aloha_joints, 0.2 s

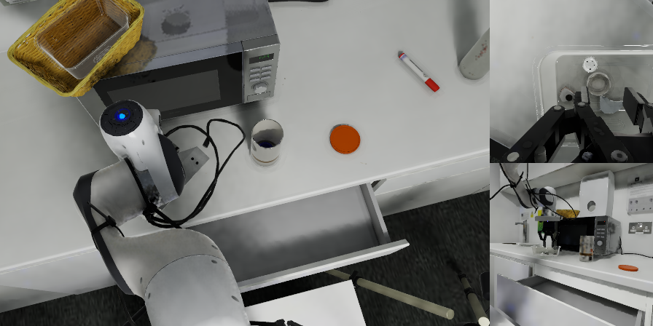R joints 8 -8 6 -134 1 126 -23, 475 113 60, 0 0 -100, -59 81 0, 41. Camera 140 -8 1050, 31 -7 -95, -22 -97 0
[0.133, -0.134, 0.103, -2.338, 0.017, 2.202, -0.408, 0.47]

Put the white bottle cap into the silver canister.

[0.130, -0.100, 0.096, -2.362, 0.022, 2.257, -0.436, 0.47]
